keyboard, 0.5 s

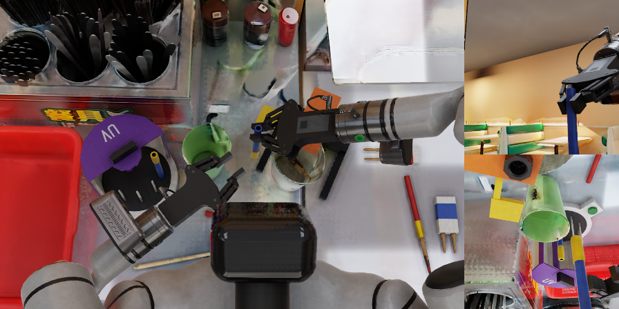R 42 889 344, -83 54 12, -14 0 -99, 11. L -1 961 311, 79 -16 59, 60 0 -80, 27. Camera 1220, 0 95 33, 100 0 0

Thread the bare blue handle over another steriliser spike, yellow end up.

R> d1 f2 l1 x11 L> d5 r2 w3 l1
